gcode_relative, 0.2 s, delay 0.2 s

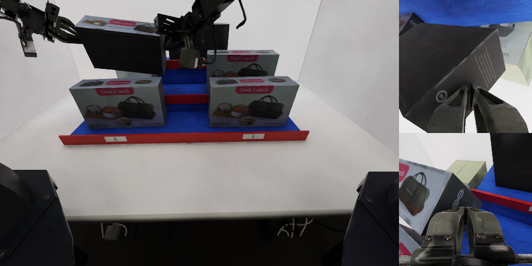R 509 117 215, 61 63 -48, 54 -77 -33, 0. L 506 375 239, 43 -71 -56, 60 68 -41, 0. Camera -95 5 317, 80 1 -60, 1 -100 -1

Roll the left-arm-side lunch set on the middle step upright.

T1 G91 G1 X7.9 Y-8.5 Z-2.0 A-12.9 B-11.8 C9.5 S0.0
T2 G91 G1 X-0.6 Y10.0 Z-1.5 A8.9 B-14.1 C-10.1 S0.0
